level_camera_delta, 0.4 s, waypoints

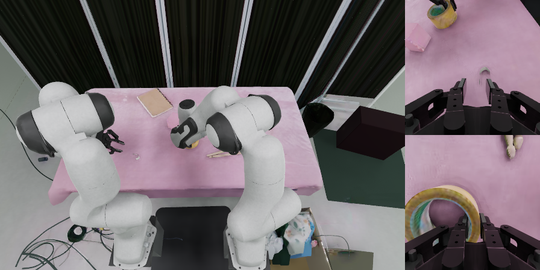R -58 1062 648, 0 100 -1, 3 -1 -100, 15. L -411 998 588, 67 74 10, -17 28 -94, 30. Camera 1104, 1 83 55, 100 -1 0

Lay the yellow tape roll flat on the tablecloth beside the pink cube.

R500500501500500500529 L500500500500500500501
